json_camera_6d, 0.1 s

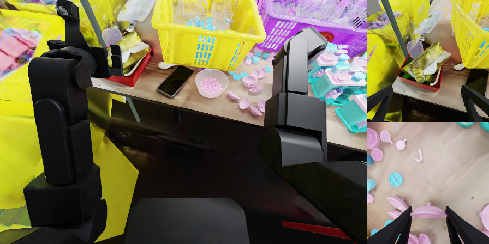R 359 -172 596, 16 21 96, 48 84 -26, 47. L -215 -179 418, -2 -59 81, 100 5 6, 99. Base. Camera 483, 1 -50 -87
{"right": {"position": [0.359, -0.172, 0.596], "rotation": [0.863, -0.505, -0.030, 0.480, 0.837, -0.264], "gripper": 0.047}, "left": {"position": [-0.215, -0.179, 0.418], "rotation": [0.080, -0.806, -0.586, 0.997, 0.053, 0.064], "gripper": 0.099}, "base": [0.000, 0.000, 0.000]}

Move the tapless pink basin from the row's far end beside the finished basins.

{"right": {"position": [0.370, -0.161, 0.591], "rotation": [0.789, -0.615, 0.002, 0.596, 0.763, -0.251], "gripper": 0.042}, "left": {"position": [-0.215, -0.179, 0.418], "rotation": [0.081, -0.806, -0.586, 0.997, 0.053, 0.064], "gripper": 0.099}, "base": [0.000, 0.000, 0.000]}
